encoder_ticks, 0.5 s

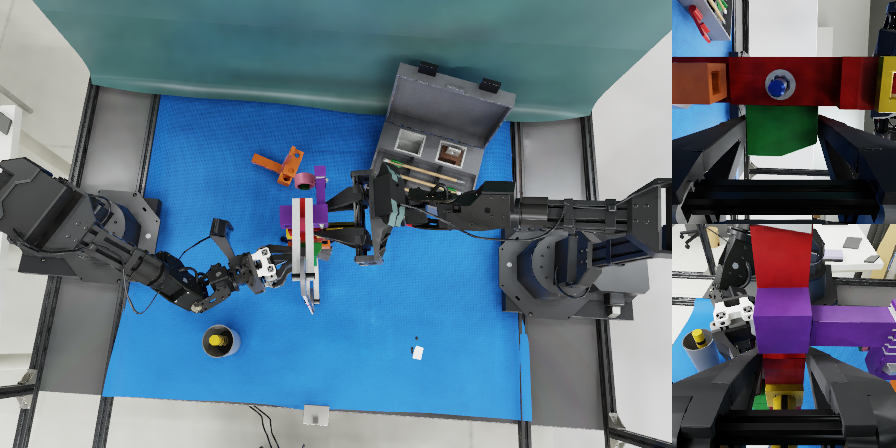R joints -5 -10 33 130 12 -133, 2 12 291, -11 96 -25, 99 11 0, 30. L joints -27 10 47 -60 -69 -62, -34 37 183, 45 -89 -5, 2 -5 100, 48. Camera -195 -21 1047, 25 1 -97, 8 -100 1
1994,1938,2426,3523,2189,537,30,1741,2166,2578,1371,1263,1346,48

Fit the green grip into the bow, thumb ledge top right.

1999,1940,2424,3512,2190,548,0,1737,2168,2578,1369,1262,1343,63
